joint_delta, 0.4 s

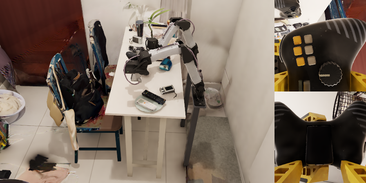R joints 34 117 65 58 -31 85, 410 154 226, 42 90 10, 16 3 -99, 48. L joints 16 115 103 -67 67 -90, 439 194 232, 32 -86 -39, 95 27 18, 68. Camera 316 1607 1203, 6 -76 -65, -100 -7 -1

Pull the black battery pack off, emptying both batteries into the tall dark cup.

R475460437528504508501 L488502500488510503478
